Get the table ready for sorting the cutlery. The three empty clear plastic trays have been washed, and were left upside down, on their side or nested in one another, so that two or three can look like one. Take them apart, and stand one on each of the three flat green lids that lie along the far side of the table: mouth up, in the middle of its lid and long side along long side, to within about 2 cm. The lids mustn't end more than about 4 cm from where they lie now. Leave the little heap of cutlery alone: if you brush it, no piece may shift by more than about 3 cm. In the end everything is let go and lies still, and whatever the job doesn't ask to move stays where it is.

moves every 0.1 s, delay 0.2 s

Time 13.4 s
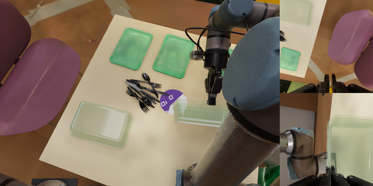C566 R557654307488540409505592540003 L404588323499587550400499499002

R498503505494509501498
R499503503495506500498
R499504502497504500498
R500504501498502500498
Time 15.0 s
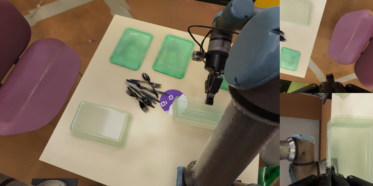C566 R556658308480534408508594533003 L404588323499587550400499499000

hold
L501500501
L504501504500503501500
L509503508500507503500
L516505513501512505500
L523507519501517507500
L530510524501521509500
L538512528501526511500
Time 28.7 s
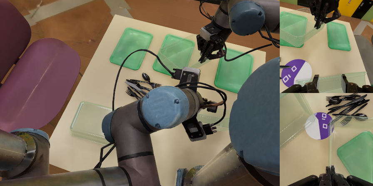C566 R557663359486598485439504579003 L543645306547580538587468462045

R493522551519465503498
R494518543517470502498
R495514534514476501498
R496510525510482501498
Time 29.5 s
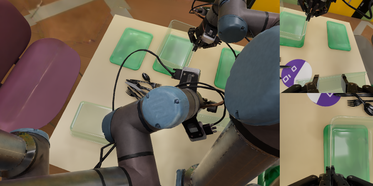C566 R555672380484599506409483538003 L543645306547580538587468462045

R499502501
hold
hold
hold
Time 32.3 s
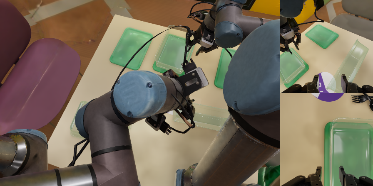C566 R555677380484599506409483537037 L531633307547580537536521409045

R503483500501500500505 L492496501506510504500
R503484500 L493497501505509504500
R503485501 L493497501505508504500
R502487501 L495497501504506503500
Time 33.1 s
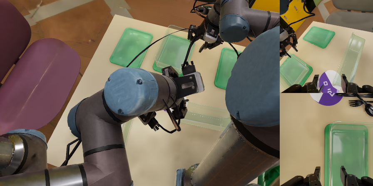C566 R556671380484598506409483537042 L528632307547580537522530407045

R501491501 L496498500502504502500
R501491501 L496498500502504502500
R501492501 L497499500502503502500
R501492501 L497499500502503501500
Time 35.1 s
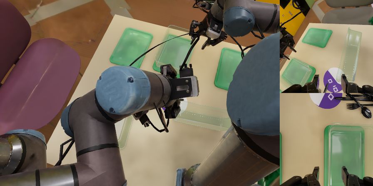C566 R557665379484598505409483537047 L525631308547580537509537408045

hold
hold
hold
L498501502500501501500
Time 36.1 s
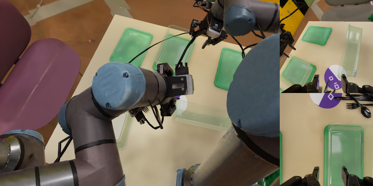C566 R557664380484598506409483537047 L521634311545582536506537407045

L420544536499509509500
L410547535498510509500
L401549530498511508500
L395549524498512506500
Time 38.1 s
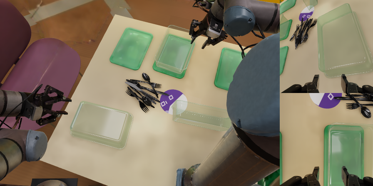C566 R557665380484598506409483537047 L426672310554580527470548418045

L496500497
L498500499
hold
hold
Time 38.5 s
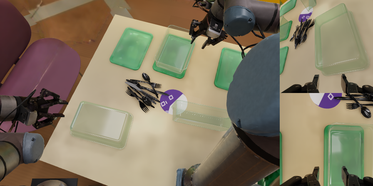C566 R557665380484598506409483537047 L425672308555579528470550419045

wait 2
R497501496499499500500
R489506484494497500500
R476511466487494500500
R462516444478490500500
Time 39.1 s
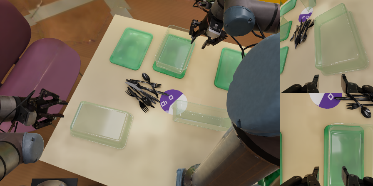C566 R556665379484598505409483537047 L425673308555579528470550419045

R451517423470486500500
R445515404464483499500
R444509391460480499500
R448500383458479498500
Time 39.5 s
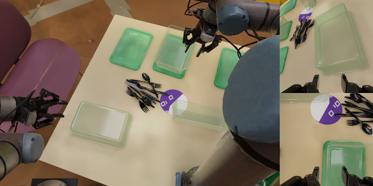C566 R547669365484597485406489531047 L425673308555579528470550419045

R454491384459479497500
R463484392462480497500
R472481408467483497500
R481482431475487497500
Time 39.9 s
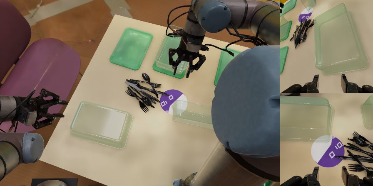C566 R534669338491586451401499517047 L425673308555579528470550419045

R489487456484491498500
R494492475491495499500
R497496487495497500500
R498498494
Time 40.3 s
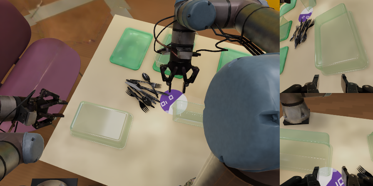C566 R530665322498575434400503506047 L425673308555579528470550419045

R499499498
hold
hold
hold
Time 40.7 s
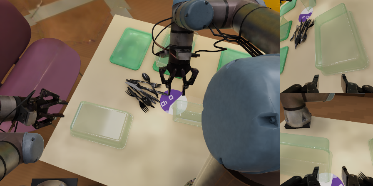C566 R530665320499574432400503505047 L425673308555579528470550419045

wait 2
R501505496
R501509492
R501514488
R501513489
R501513488501500500493
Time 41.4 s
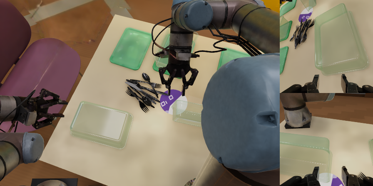C566 R530666320499574432400503504047 L425673308555579528470550419045

R501514487501500500493
R501516486501500500493
R501513488
R501514487
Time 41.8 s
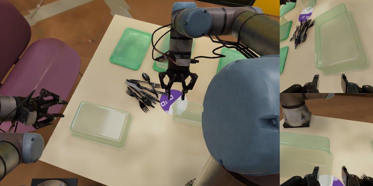C566 R530669317499574433400503504041 L425672308555579528470550419045

R501514486
R500515485
R500513487
R500511489
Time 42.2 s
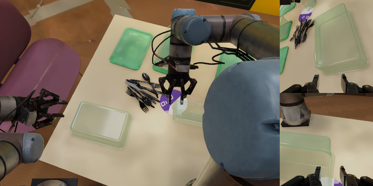C566 R530672314499574433400503504040 L425672308555579528470550419045

R500510490
R500508492
R500506493
R500504495500500500461
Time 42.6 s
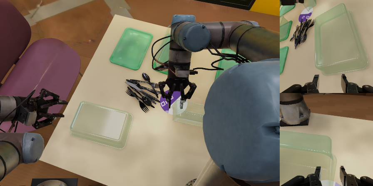C566 R530676311499574433400503504040 L425672308555579528470550419045

R500502497500500500461
R500501498500500500461
hold
R500500499500500500475
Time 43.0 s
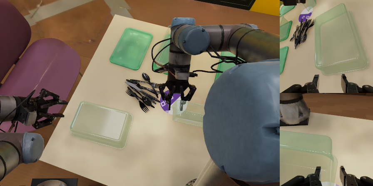C566 R530677310499574433400503504025 L425672308555579528470550419045

R500500499500500500490
hold
hold
R500494500502500499500
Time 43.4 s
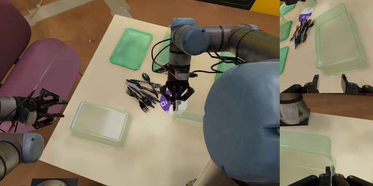C566 R530677310499574433400503504003 L425672308555579528470550419045

R500488500504500499497
R500483500506500498497
R500484500505500498497
R500483500511500497497
R500482500517500496497
R500483500522500495497
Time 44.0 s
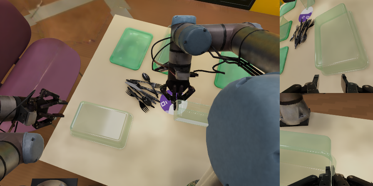C566 R530673310501577436400504504003 L425672308555579528470550419045

R500485500526500495497
R500488500528500494497
R500491500528500494497
R500493500529500494497
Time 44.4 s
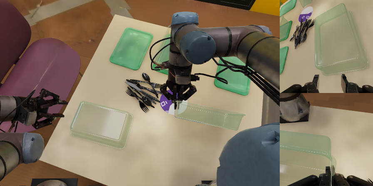C566 R530669310504587452400507505003 L425672308555579528470550419045

R500495500529500494497
R500497500522500495497
R500498500515500497497
R500499500509501498497
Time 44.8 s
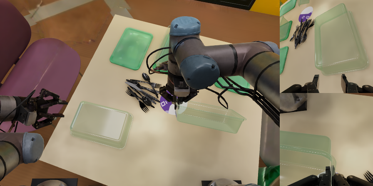C566 R530668309508595471401511507003 L425672308555579528470550419045

R500499500504501499497
hold
R501499503
R505499511501504498497
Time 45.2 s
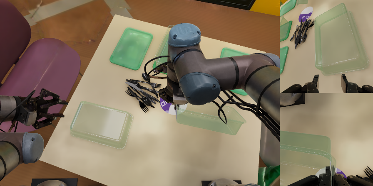C566 R530667309510598480401512508003 L425672308555579528470550419045

R512498522501510495497
R520496537502516492497
R530495552503523488497
R540495566504530485497
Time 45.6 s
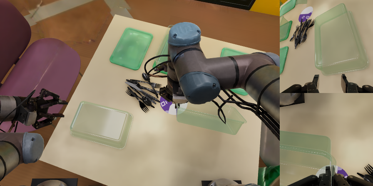C566 R531667312512597481402514513003 L425673308555579528470550419045

R550496577505536482497
R560498587506541480497
R569500594507544478497
R579503598509547476497
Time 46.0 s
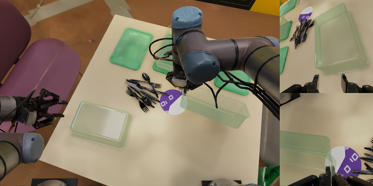C566 R541666328519596481411525538003 L425673308555579528470550419045

R587507599510549474497
R569507576508538480497
R574510574509539479497
R579513573510539478497
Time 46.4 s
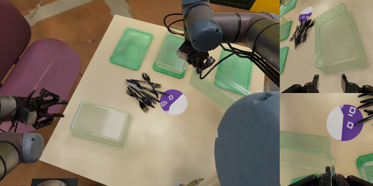C566 R559666351530593478439537570003 L425673308555579528470550419045

R589517576512542476497
R597521576513544474497
R600524571514544474497
R598526564514542474497
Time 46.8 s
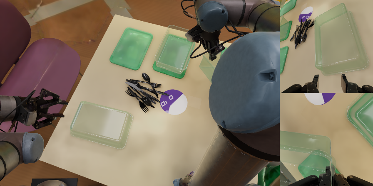C566 R578669369540588475472538588003 L425673308555579528470550419045

R593526555513538476497
R585525546512534478497
R574523537511529481497
R560520528509523485497
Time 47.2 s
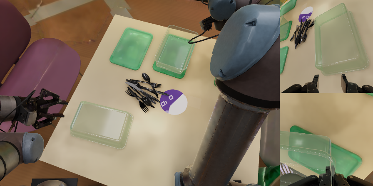C566 R601675384548582470511528595003 L425673308555579528470550419045

R544516520506517489497
R529511512504510493497
R517508507502506496497
R509505503501503498497
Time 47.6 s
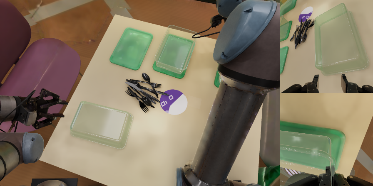C566 R613678390552579467530519593003 L425673308555579528470550419045

R505504502
R503503501
R502502500
R502502500
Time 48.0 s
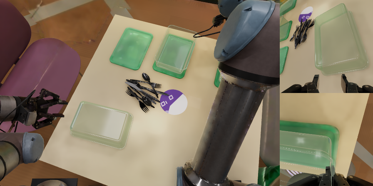C566 R616679391553578466534517592003 L425673308555579528470550419045

hold
hold
hold
hold
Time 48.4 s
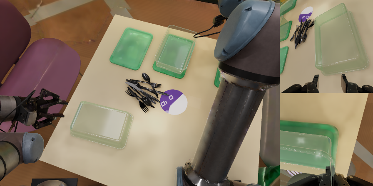C566 R617680392553578466534517592003 L425673308555579528470550419045

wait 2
R499504500
R499509500
R499510500
R499511500
R499509500
R499506500
R499504500500500500529
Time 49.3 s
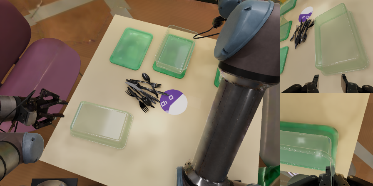C566 R617682392553578466534517592003 L425673308555579528470550419045

R499503500500500500529
R499502499500500500529
R499502499500500500529
R500501500500500500516
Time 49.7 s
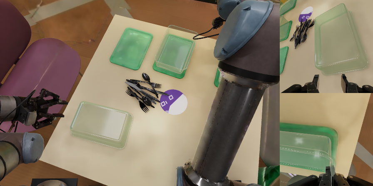C566 R617683392553578466534517592017 L425673308555579528470550419045

hold
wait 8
R497495501500500500505
R493491503500500500505
R490486505500500500505
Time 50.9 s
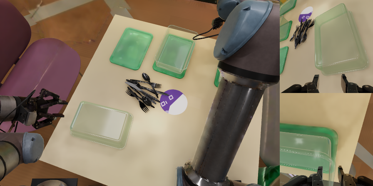C566 R617683392553578466534517592032 L425673308555579528470550419045

R490486506500500500505
R490483507500500500505
R489481507
R489479507
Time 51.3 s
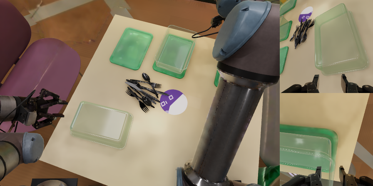C566 R615681393553578465534518592038 L425673308555579528470550419045

R490481506
R491480506500500500505
R492479505500500500505
R492477505500500500505
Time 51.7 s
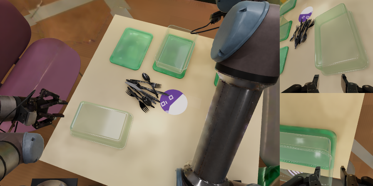C566 R612677394553578465534518592042 L425673308555579528470550419045

R493480504501500500505
R495485503
R497490502
R498493502
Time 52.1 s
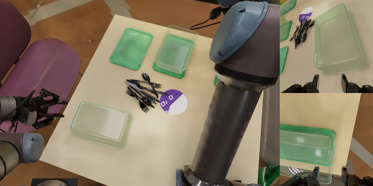C566 R611672395553578465534518592047 L425673308555579528470550419045

R499496501
R499497501
hold
hold
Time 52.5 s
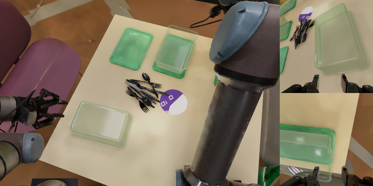C566 R610671396553578466534517592047 L425673308555579528470550419045

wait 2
R497501500
R488501501502499499500
R474501502504497499500
R455502502508495498500
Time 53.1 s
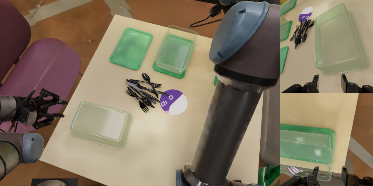C566 R610670396553578466534517592047 L425673308555579528470550419045

R436502501512493498500
R417502498515491498500
R399501493519489498500
R384500485522488499500
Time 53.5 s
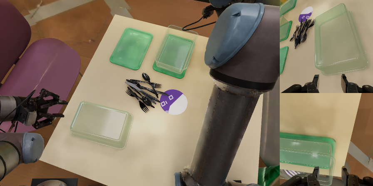C566 R598671396555579474530510595047 L425673308555579528470550419045

R372500476525486500500
R399500478520489501500
R394499468521488503500
R388498457523487504500
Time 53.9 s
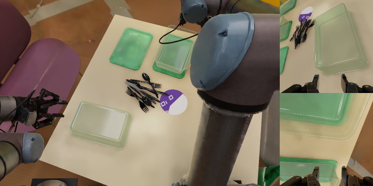C566 R570671393558582495520491598047 L425673308555579528470550419045

R376496441526485507500
R401496449521488506500
R398495437522487508500
R399494424523486510500
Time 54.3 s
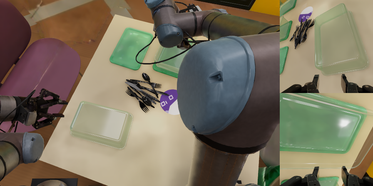C566 R544670383554582517510473596047 L425673308555579528470550419045

R421495437518489508500
R418494423520487511500
R420492411520486513500
R419490394522484516500
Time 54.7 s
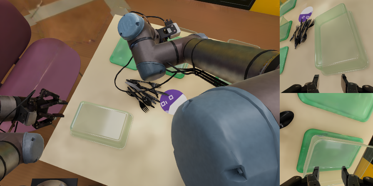C566 R524668370547582534504459591047 L425673308555579528470550419045

R438492413517487514500
R444491405517486516500
R452490400516486517500
R457489392517485519500
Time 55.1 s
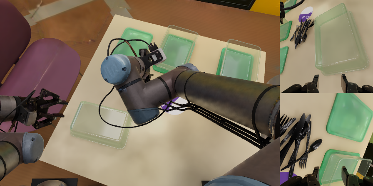C566 R504666346530578554499443582047 L425673308555579528470550419045

R465488387516484520500
R474488389515484521500
R484488396512485520500
R492489407510487518500
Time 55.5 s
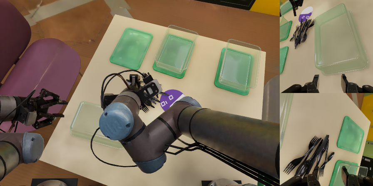C566 R494664324513574566499433575047 L425673308555579528470550419045

R498491421508489516500
R501493437506491513500
R503495455504493509500
R502497471502496506500
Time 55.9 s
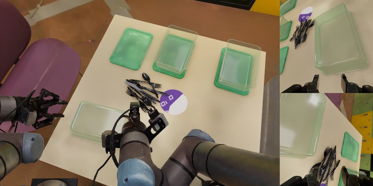C566 R491661301494568573502427568047 L425673308555579528470550419045

R502499484501497503500
R501500492
R501500496
R501501498
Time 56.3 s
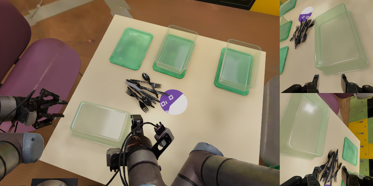C566 R491659292487565575503425566047 L425673308555579528470550419045

hold
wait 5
R500506500500500500490 L500504499500500500491
R500512500500500500490 L500507499500500500491
R499517500500500500490 L500510499500500500491
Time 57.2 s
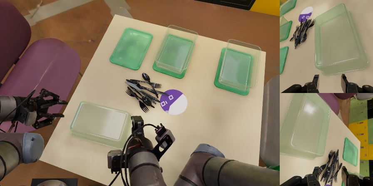C566 R492660291486565575503425566047 L425672309555579528470550419045

R499516500 L500510499
R499518500500500500490 L501511499500500500488
R499519500500500500491 L501511499500500500491
R499521500500501500491 L501512499500500500491
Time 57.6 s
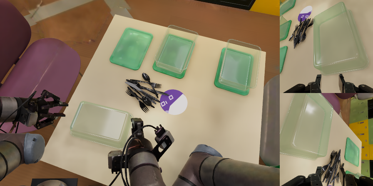C566 R491663291486565575503425566037 L425674308555579528470550419036

R500517500500501500491 L501510499500500500491
R500518500500501500490 L501511499500500500488
R500519500500500500491 L501512499500500500491
R499521500500500500491 L501513499500500500491
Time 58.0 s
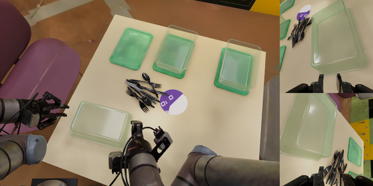C566 R491668291487565575503425566028 L425677308555579528470550419027

R499518500500500500491 L501511499500500500491
R499519500500500500490 L501511499500500500487
R498520500500500500491 L502511499500500500490
R498521500500500500491 L502512498500500500490
